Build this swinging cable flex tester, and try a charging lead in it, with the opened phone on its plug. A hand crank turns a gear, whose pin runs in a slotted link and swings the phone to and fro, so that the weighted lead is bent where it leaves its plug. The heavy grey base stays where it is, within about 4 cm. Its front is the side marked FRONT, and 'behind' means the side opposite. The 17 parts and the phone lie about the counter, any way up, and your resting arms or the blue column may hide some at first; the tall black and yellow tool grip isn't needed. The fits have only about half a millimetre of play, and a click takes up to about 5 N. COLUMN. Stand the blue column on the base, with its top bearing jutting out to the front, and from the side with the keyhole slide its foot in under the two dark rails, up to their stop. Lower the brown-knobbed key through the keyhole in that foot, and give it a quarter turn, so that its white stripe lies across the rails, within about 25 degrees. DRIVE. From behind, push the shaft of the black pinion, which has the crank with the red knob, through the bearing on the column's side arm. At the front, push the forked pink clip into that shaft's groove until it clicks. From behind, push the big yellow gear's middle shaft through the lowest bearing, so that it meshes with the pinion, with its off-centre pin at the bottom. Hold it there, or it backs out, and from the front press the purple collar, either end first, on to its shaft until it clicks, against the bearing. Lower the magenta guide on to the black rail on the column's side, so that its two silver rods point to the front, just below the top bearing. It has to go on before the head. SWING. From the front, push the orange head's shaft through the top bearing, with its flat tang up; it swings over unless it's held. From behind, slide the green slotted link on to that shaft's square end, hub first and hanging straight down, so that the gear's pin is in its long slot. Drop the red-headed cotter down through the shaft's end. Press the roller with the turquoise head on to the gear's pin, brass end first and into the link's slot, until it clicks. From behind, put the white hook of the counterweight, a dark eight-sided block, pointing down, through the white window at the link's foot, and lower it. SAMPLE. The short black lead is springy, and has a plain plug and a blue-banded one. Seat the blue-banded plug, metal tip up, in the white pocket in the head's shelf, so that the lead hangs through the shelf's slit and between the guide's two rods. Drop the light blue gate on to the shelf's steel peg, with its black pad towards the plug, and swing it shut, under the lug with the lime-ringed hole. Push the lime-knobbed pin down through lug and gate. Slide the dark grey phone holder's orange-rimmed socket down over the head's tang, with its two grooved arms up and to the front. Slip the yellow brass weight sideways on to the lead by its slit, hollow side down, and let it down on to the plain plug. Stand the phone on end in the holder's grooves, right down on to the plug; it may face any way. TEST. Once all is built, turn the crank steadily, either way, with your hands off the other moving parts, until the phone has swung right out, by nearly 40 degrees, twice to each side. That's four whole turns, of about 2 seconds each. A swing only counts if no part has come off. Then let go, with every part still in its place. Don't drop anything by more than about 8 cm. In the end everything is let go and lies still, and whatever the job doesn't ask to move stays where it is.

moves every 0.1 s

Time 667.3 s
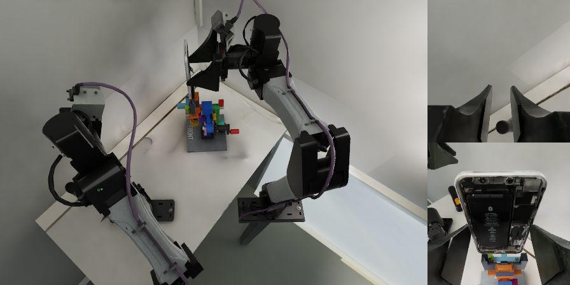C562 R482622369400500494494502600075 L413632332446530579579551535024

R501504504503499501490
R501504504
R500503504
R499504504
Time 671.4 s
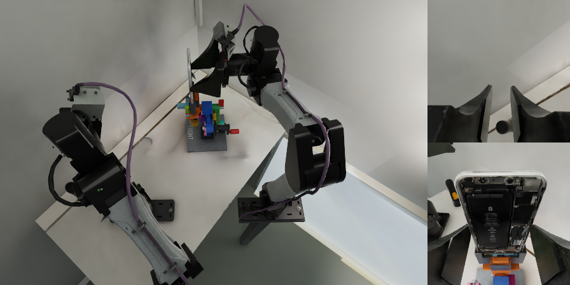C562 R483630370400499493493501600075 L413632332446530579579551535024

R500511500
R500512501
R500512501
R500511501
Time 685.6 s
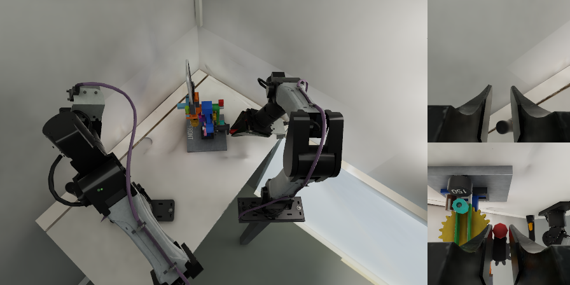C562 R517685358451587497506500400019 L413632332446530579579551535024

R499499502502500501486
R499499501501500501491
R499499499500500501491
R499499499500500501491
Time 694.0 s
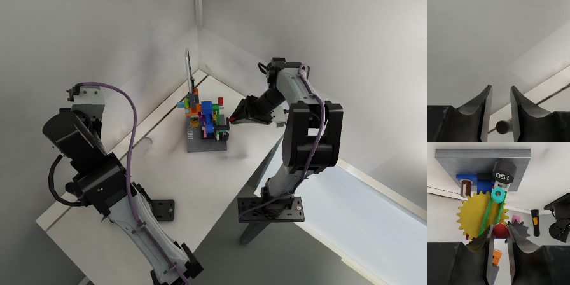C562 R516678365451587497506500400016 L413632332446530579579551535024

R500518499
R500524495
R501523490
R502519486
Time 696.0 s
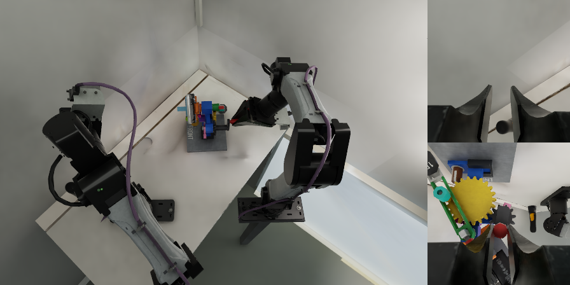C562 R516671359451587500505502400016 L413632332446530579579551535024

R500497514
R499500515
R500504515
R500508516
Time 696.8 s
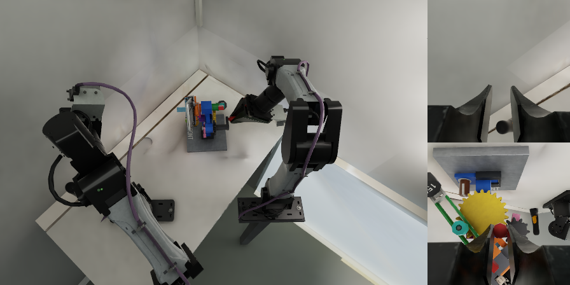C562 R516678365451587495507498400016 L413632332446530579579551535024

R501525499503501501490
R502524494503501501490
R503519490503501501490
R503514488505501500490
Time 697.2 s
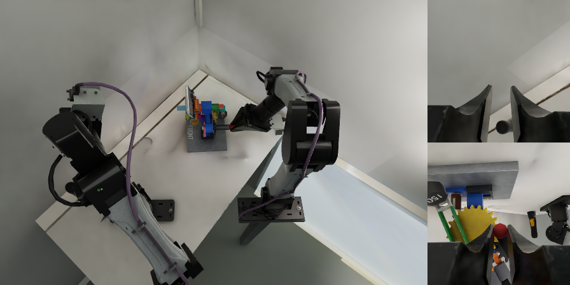C562 R516684361450586492506495400016 L413632332446530579579551535024

R503509487507500499490
R502507481505500499490
R503502478503500499490
R503498474
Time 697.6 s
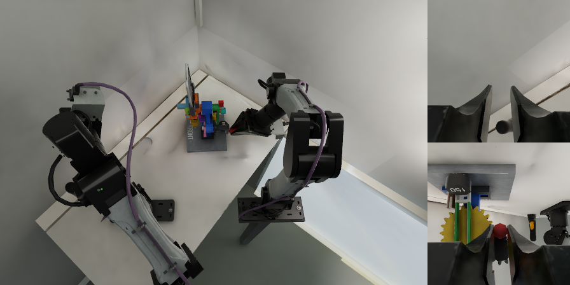C562 R516685358449586499505502400016 L413632332446530579579551535024

R503492473
R503485472
R502479474497499500490
R501474476497499500490
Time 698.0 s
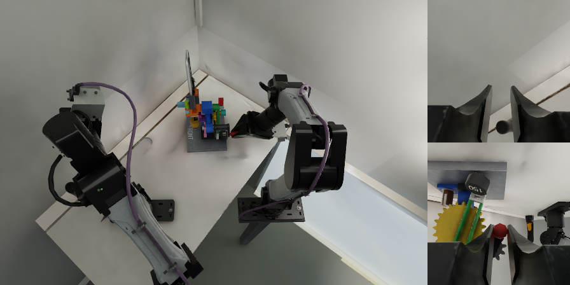C562 R517683354451587500505502400017 L413632332446530579579551535024

R500470483497499501490
R500467492
R500470502
R500474509
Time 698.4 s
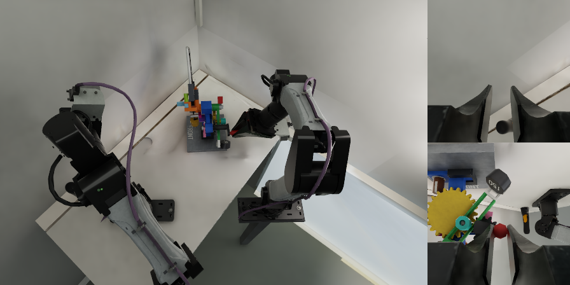C562 R516674351450587496506499400017 L413632332446530579579551535024

R501483512
R501491512
R501499507
R501501504497499499490
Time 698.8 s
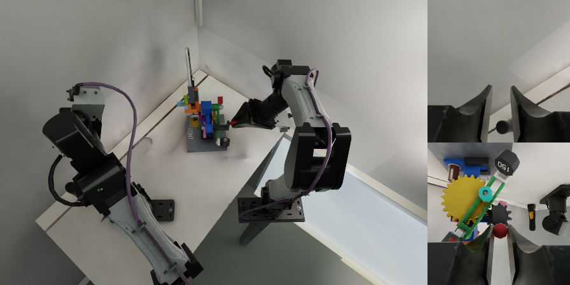C562 R516670357449586501504503400017 L413632332446530579579551535024

R501501501497498499490
R502502498497498499490
R501501494497498499490
R501501493497498499490
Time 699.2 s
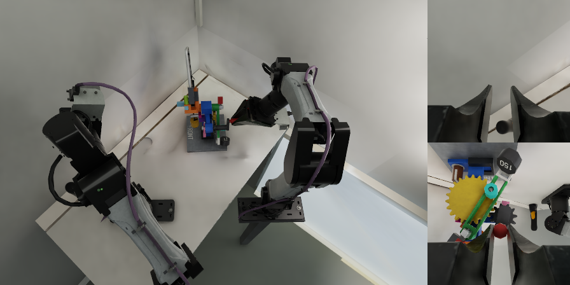C562 R516670359449586500504503400017 L413632332446530579579551535024

R501501492497498499490
R501501492497498499490
R501501492497499499490
R501501492497499499490
R501501493497499499490
R501501493
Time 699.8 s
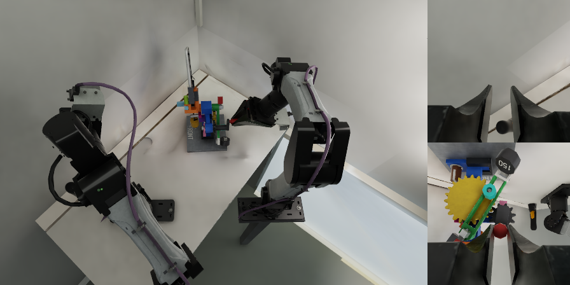C562 R516670358449586499504501400017 L413632332446530579579551535024

R501501495
R501502497
R501502498
R501501500
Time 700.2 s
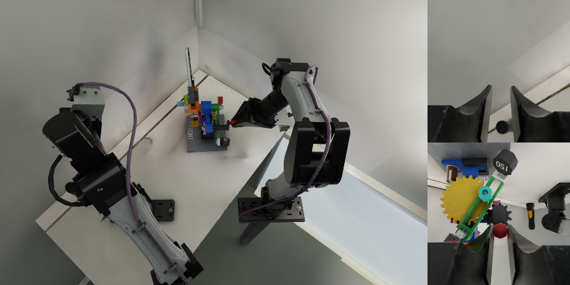C562 R516670357449586497505500400017 L413632332446530579579551535024

hold
R501501500
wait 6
R501500507
R501499514
R501501522
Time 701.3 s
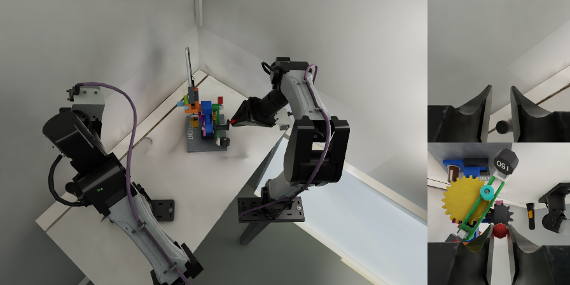C562 R516670358450586497505499400017 L413632332446530579579551535024

R500504527
R500510525
R500515523
R500520518504501500490
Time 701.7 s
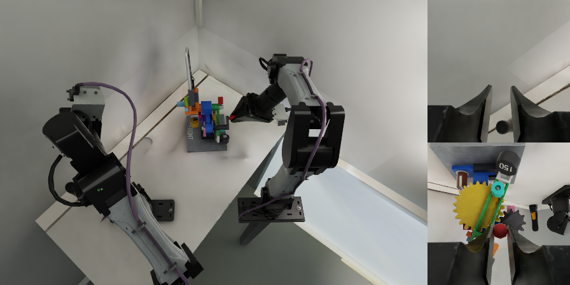C562 R516674364450586495506498400017 L413632332446530579579551535024

R500523514503501500490
R501525507503501500490
R501525501
R501519500
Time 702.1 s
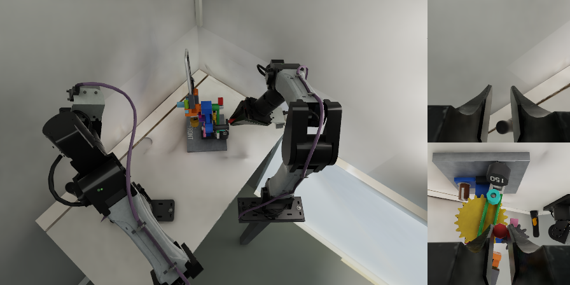C562 R516680364450587495507499400017 L413632332446530579579551535024

R501514497
R501510497503501501490
R502508497504502501490
R502504502506502501490
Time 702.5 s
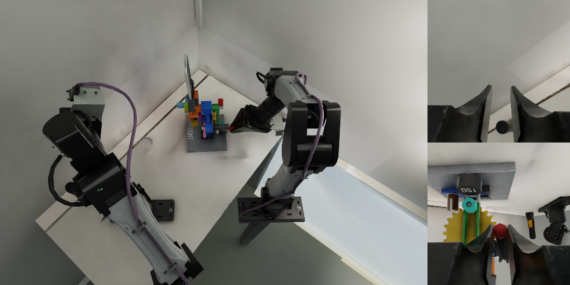C562 R516684359450587492507495400017 L413632332446530579579551535024

R502501505507502500490
R502501504507502500490
R502501501506502500490
R502501499505502500490
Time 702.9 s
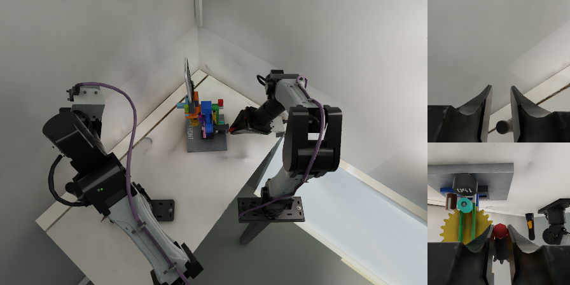C562 R516684358450587494507497400017 L413632332446530579579551535024

R502501499504502500490
R502501501504502500490
R502501503504501500490
R502501504504501500490
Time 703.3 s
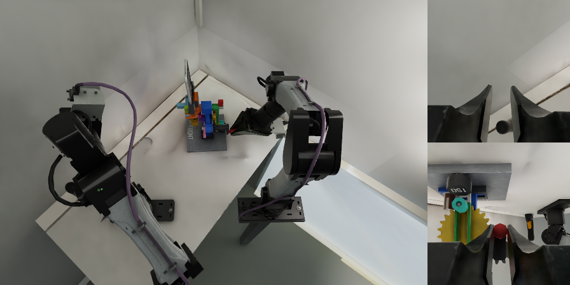C562 R516684357450587495507498400017 L413632332446530579579551535024

R502501504503501500490
R502501504503501501490
R502501504503501500490
R501501503503501500490
hold
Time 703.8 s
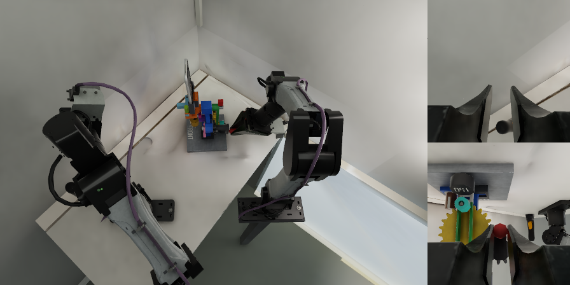C562 R516684358450587497506500400017 L413632332446530579579551535024

R501501502
hold
hold
hold
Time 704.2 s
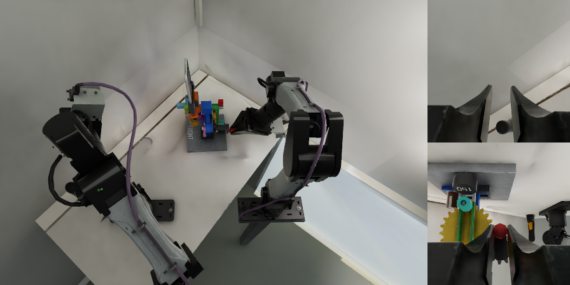C562 R516684358450587498506501400017 L413632332446530579579551535024

hold
hold
R501500499499501500516
R501500499499501500516
R501500500499501500513
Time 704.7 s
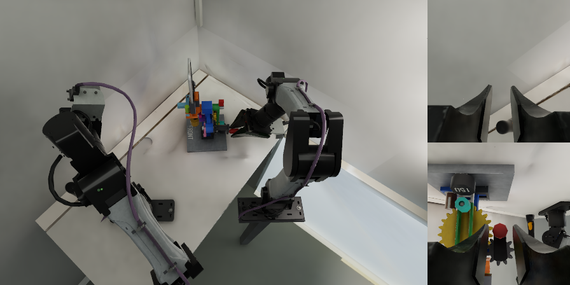C562 R516685358450587497506501400031 L413632332446530579579551535024

hold
hold
hold
R505494501
R509490501
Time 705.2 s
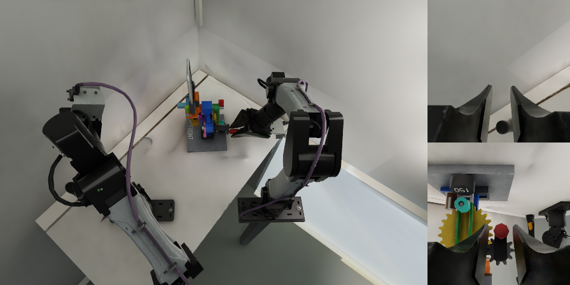C562 R516685358450587498506501400031 L413632332446530579579551535024

R515483500
R519477500
R522472498
R524470495499497500500
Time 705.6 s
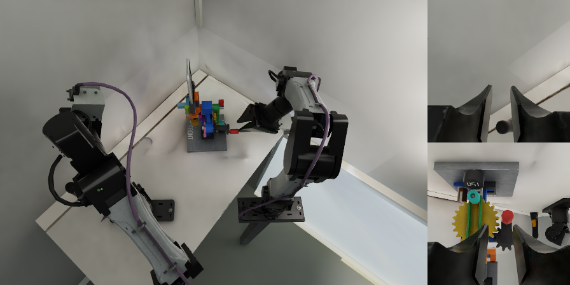C562 R523679361450587501503503400031 L413632332446530579579551535024

R517479492498496500500
R508488491497496500500
R501496490495496500500
R500498493496497500500
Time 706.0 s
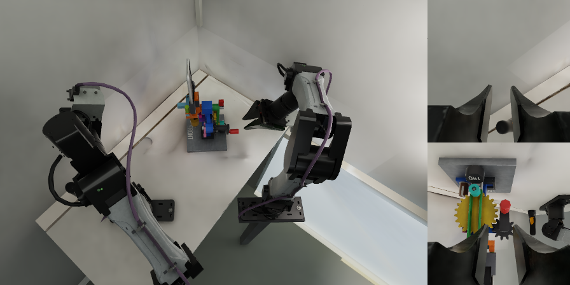C562 R526675360450587500504503400031 L413632332446530579579551535024

R500498496497498500500
R500498497498498501500
R500499498
hold
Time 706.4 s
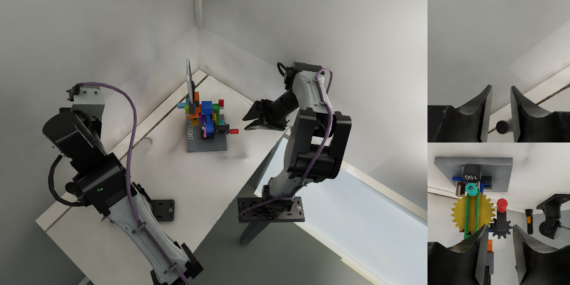C562 R526675359450587498506501400031 L413632332446530579579551535024

hold
hold
hold
hold
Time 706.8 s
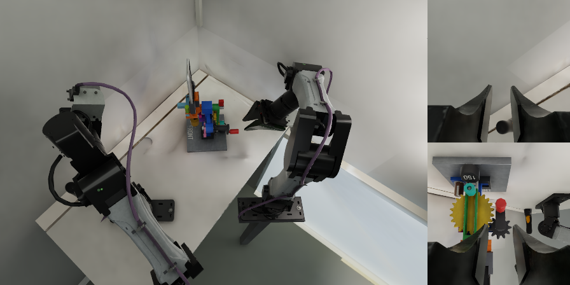C562 R526674358450587497506501400031 L413632332446530579579551535024

hold
hold
hold
hold
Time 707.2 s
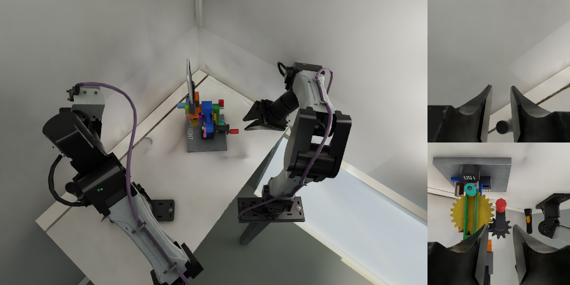C562 R526674358450587497506501400031 L413632332446530579579551535024

hold
hold
hold
hold
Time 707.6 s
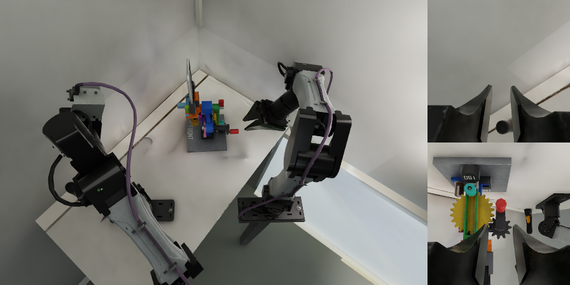C562 R526674359450587497506501400031 L413632332446530579579551535024

hold
hold
